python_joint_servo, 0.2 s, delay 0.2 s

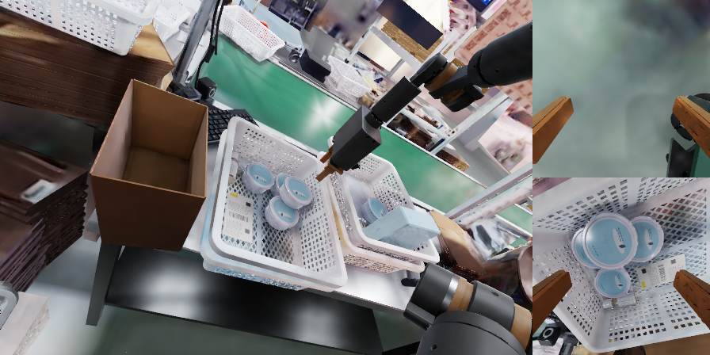R joints 102 92 36 106 31 60 84, 470 -567 225, 6 1 -100, -51 86 -2, 72. L joints -83 -90 106 -103 18 47 -21, 269 411 -401, 21 -1 -98, 0 -100 1, 72. Base. Head -49 54. Camera 330 -29 509, 33 -73 -60, -58 -66 48
right.servo_j([1.774, 1.601, 0.634, 1.848, 0.550, 1.043, 1.457])
right.gripper.move(0.072)
left.servo_j([-1.455, -1.577, 1.845, -1.804, 0.318, 0.819, -0.363])
left.gripper.move(0.072)
base.move(0.000, 0.000, 0.000)
head.move(-0.849, 0.951)

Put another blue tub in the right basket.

base.move(0.019, -0.005, 0.000)
head.move(-0.848, 0.949)
